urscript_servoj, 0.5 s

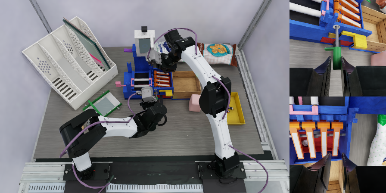R joints 23 136 135 -68 -20 -67, 480 -70 138, 17 46 -87, 98 2 20, 18. L joints -61 102 49 22 -48 -48, 309 -20 110, 93 -13 -34, 1 -92 38, 15. Camera -140 21 964, 49 2 -87, -1 -100 -2
servoj([0.4014, 2.3727, 2.3620, -1.1834, -0.3575, -1.1686]) # right
rq_move(203) # right
servoj([-1.0727, 1.7764, 0.8512, 0.3907, -0.8435, -0.8307]) # left
rq_move(210) # left

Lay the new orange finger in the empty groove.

servoj([0.4006, 2.3591, 2.3607, -1.1887, -0.3588, -1.1693]) # right
rq_move(206) # right
servoj([-1.0259, 1.7824, 0.8620, 0.4351, -0.7826, -0.8257]) # left
rq_move(255) # left
